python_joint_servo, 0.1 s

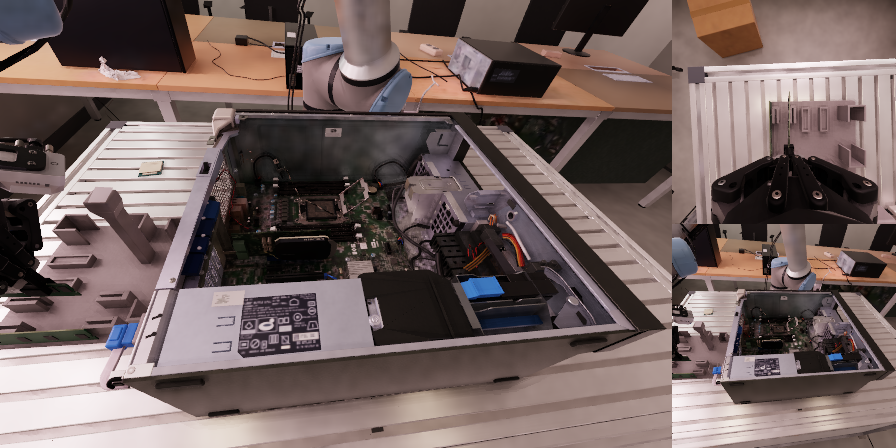R joints 39 -66 97 -121 -90 -137, 492 -388 86, 0 1 -100, -100 5 0, 3. Camera 689 -77 389, -67 13 -73, 12 99 7
arm.servo_j([0.688, -1.149, 1.686, -2.116, -1.572, -2.393])
arm.gripper.move(0.003)

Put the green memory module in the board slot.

arm.servo_j([0.690, -1.166, 1.683, -2.102, -1.573, -2.391])
arm.gripper.move(0.000)
